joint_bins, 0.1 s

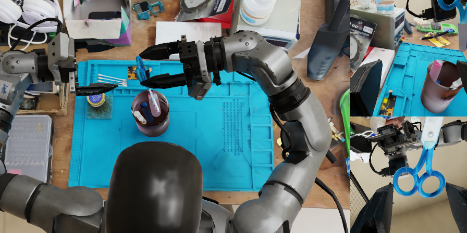R joints -77 -42 33 7 -102 -46 -52, 266 59 258, -20 97 -14, -94 -15 32, 56. L joints -57 87 -56 9 -83 -5 -68, 293 135 189, 19 -97 -16, -98 -20 8, 80. Camera 0 -13 955, 26 2 -97, 8 -100 0

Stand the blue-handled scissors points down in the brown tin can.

134 131 129 130 121 145 116 48 128 128 128 128 128 128 128 255
